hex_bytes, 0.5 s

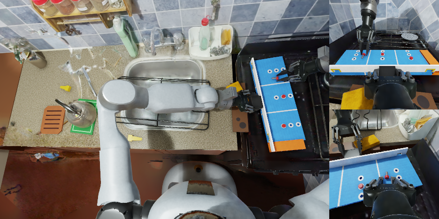R 389 934 394, -58 81 9, 15 0 99, 25. L 288 922 277, 85 53 7, 8 0 -100, 56. Camera 1363, -15 95 27, 99 16 0

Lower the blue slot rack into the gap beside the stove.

85E7EF78C80A7FC7F6FFF800800800800800800DB2
